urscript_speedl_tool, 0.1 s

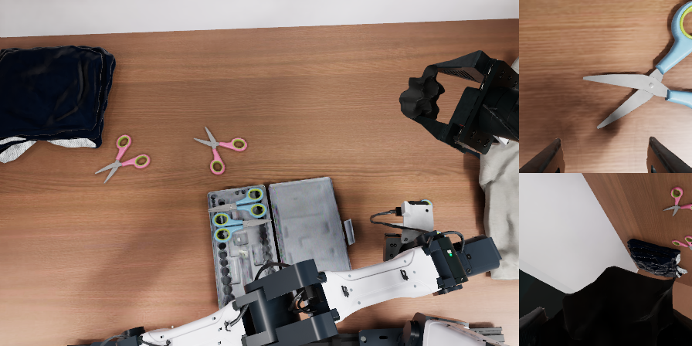R 231 509 306, -54 60 59, -38 46 -81, 68. L 280 860 177, 5 89 44, 100 -4 -2, 49. Camera 896, 0 93 36, 100 0 0

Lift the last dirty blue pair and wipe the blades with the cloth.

speedl(in_tool([0.000, 0.000, 0.000, 0.00, 0.00, 0.00]), a=5) # right
rq_move(178) # right
speedl(in_tool([0.017, 0.006, -0.002, -0.07, 0.02, 0.14]), a=5) # left
rq_move(116) # left
